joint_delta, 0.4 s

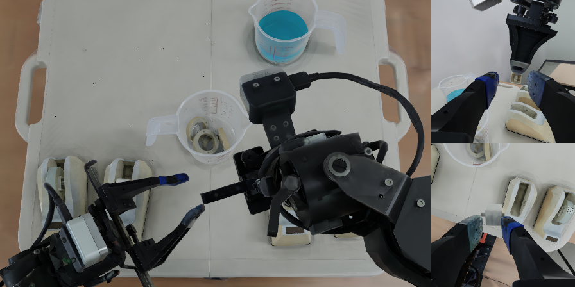R joints 49 32 -69 100 56 -42 -71, 295 -53 172, 28 14 -95, 31 -95 -5, 18. L joints -12 -33 53 61 -12 -21 -62, 263 31 197, 45 -86 22, -87 -48 -8, 29. Camera 157 -10 733, 29 3 -96, 0 -100 -3

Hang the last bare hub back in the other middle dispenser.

R202421696491198478524482 L528450491543489497493501
